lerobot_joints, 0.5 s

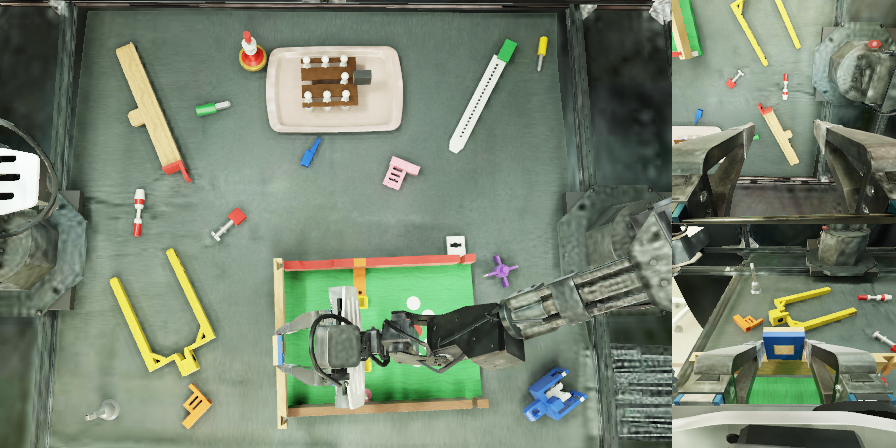R joints 22 18 30 39 -29 -27, -147 54 108, -6 91 -40, 100 6 -1, 38. L joints -2 -32 9 0 111 87, 1 295 337, 0 -1 -100, -2 100 -1, 51. Camera -116 -4 858, 18 -2 -98, 0 -100 2
{"right_j1.pos": 22.1, "right_j2.pos": 18.0, "right_j3.pos": 30.0, "right_j4.pos": 39.0, "right_j5.pos": -29.2, "right_j6.pos": -27.0, "right_grip.pos": 75, "left_j1.pos": -1.8, "left_j2.pos": -32.0, "left_j3.pos": 9.2, "left_j4.pos": -0.1, "left_j5.pos": 111.2, "left_j6.pos": 87.1, "left_grip.pos": 100}

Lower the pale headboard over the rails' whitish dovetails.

{"right_j1.pos": 21.5, "right_j2.pos": 18.8, "right_j3.pos": 30.3, "right_j4.pos": 36.9, "right_j5.pos": -30.5, "right_j6.pos": -24.8, "right_grip.pos": 0, "left_j1.pos": -1.8, "left_j2.pos": -32.0, "left_j3.pos": 9.2, "left_j4.pos": -0.1, "left_j5.pos": 111.2, "left_j6.pos": 87.1, "left_grip.pos": 100}
